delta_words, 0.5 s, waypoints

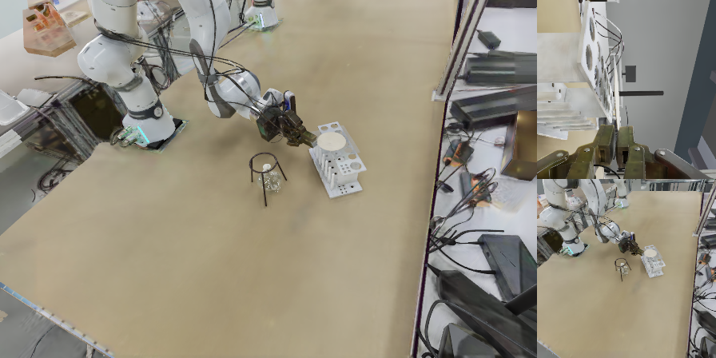R 55 596 657, 68 0 -73, 0 -100 0, 2. Camera 713, -9 75 65, 99 12 0

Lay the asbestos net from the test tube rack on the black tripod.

R left 3 up 40 tipaway 0 close 2
